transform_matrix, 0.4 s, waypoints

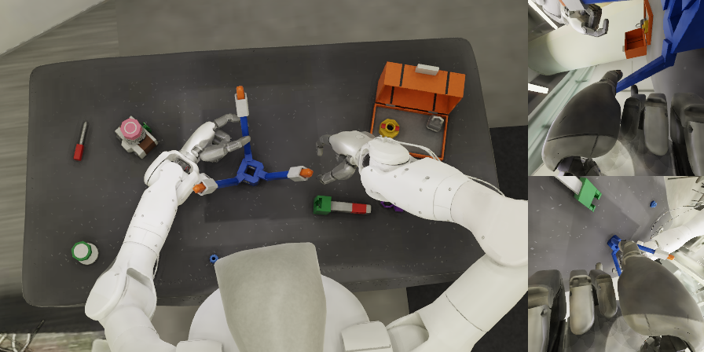R 430 -144 156, -18 41 -89, -95 15 27, 55, tips -54 -65 199, -50 -129 198, -23 -77 97, -4 -81 91, 15 -88 82. L 547 25 94, -2 -100 -2, 89 -1 -45, 33, tips -46 76 198, -43 118 197, -21 75 100, -1 76 94, 18 83 84. Camera 75 26 1538, 24 -2 -97, -10 -100 0
right matrix: -0.241 -0.953 -0.185 0.430 -0.901 0.149 0.408 -0.144 -0.361 0.265 -0.894 0.156; gripper: 0.055; thumb: -0.054 -0.065 0.199; index: -0.050 -0.129 0.198; middle: -0.023 -0.077 0.097; ring: -0.004 -0.081 0.091; little: 0.015 -0.088 0.082
left matrix: -0.454 0.891 -0.019 0.547 0.026 -0.007 -1.000 0.025 -0.891 -0.454 -0.020 0.094; gripper: 0.033; thumb: -0.046 0.076 0.198; index: -0.043 0.118 0.197; middle: -0.021 0.075 0.100; ring: -0.001 0.076 0.094; little: 0.018 0.083 0.084

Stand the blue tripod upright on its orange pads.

right matrix: -0.185 -0.971 -0.153 0.383 -0.961 0.146 0.233 -0.155 -0.204 0.190 -0.960 0.137; gripper: 0.057; index: -0.050 -0.128 0.198
left matrix: -0.453 0.891 -0.019 0.547 0.026 -0.008 -1.000 0.024 -0.891 -0.454 -0.020 0.094; gripper: 0.036; thumb: -0.046 0.077 0.198
